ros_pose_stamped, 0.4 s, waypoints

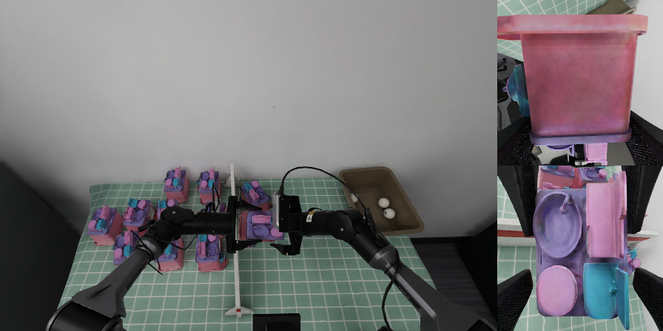R 278 -60 270, 39 58 -72, 90 -7 43, 99. L 271 -6 286, 12 -93 -35, 89 -5 45, 77. Camera -66 22 919, 66 -2 -75, -3 -100 -1
right_pose: {position: {x: 0.2777, y: -0.0595, z: 0.2701}, orientation: {x: -0.630, y: -0.680, z: -0.371, w: 0.060}}
right_gripper: {position: 0.0993}
left_pose: {position: {x: 0.2707, y: -0.0064, z: 0.2860}, orientation: {x: 0.677, y: 0.466, z: -0.258, w: 0.507}}
left_gripper: {position: 0.0771}

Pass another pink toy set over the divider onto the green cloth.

right_pose: {position: {x: 0.2811, y: -0.0594, z: 0.2630}, orientation: {x: -0.633, y: -0.679, z: -0.368, w: 0.055}}
right_gripper: {position: 0.0996}
left_pose: {position: {x: 0.2702, y: -0.0063, z: 0.2856}, orientation: {x: 0.678, y: 0.464, z: -0.259, w: 0.508}}
left_gripper: {position: 0.0601}
